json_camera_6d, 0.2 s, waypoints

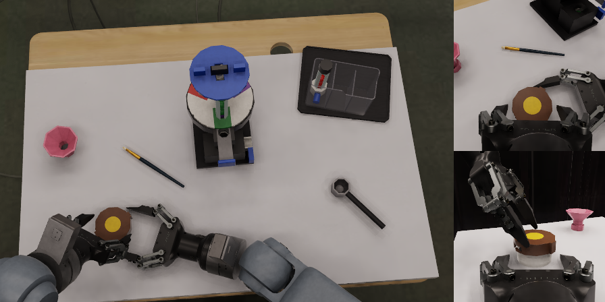R -203 152 1150, -94 -19 30, 28 -91 31, 81. L -217 142 1116, 25 -18 95, 89 43 -15, 80. Camera 1147, 0 -32 -95
{"right": {"position": [-0.203, 0.152, 1.150], "rotation": [-0.216, -0.372, -0.903, 0.281, -0.909, 0.308], "gripper": 0.081}, "left": {"position": [-0.217, 0.142, 1.116], "rotation": [0.384, -0.883, -0.269, 0.890, 0.432, -0.147], "gripper": 0.080}}

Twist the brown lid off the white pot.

{"right": {"position": [-0.207, 0.151, 1.152], "rotation": [-0.214, -0.373, -0.903, 0.282, -0.908, 0.309], "gripper": 0.076}, "left": {"position": [-0.216, 0.141, 1.122], "rotation": [0.385, -0.883, -0.269, 0.890, 0.432, -0.146], "gripper": 0.080}}
